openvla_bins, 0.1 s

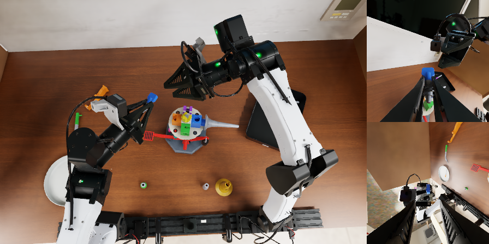R -26 -82 598, -91 29 30, 40 37 84, 46. L -93 -43 615, 64 -70 31, 73 42 -54, 15. Camera 903, 0 -37 -93

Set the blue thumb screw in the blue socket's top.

124 129 130 128 128 129 126 128 128 128 128 128 128 0
